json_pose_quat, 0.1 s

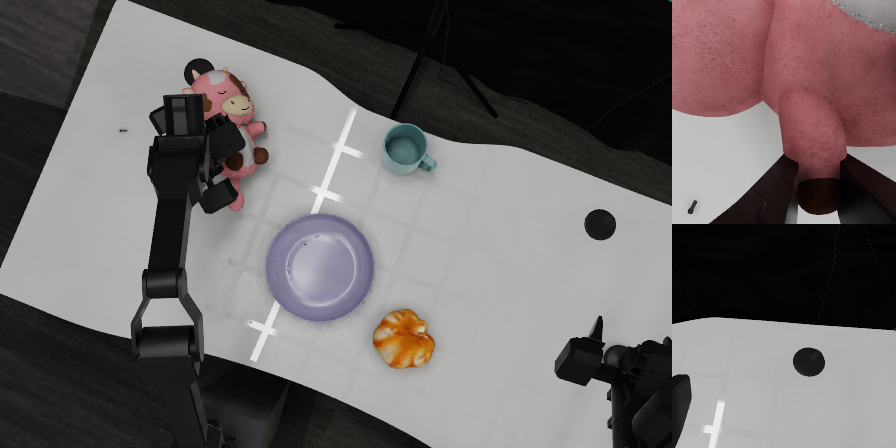R 355 -263 393, 77 -4 -64, -3 -100 2, 86. L 476 414 121, 27 16 -95, -67 -67 -30, 10. Camera 295 124 1387, 10 2 -99, 27 -96 0
{"right": {"position": [0.355, -0.263, 0.393], "rotation": [0.015, 0.905, -0.011, 0.425], "gripper": 0.086}, "left": {"position": [0.476, 0.414, 0.121], "rotation": [0.127, -0.910, 0.384, -0.093], "gripper": 0.010}}

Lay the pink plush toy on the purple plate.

{"right": {"position": [0.355, -0.263, 0.394]}, "left": {"position": [0.470, 0.400, 0.123], "rotation": [0.117, -0.898, 0.413, -0.097], "gripper": 0.000}}
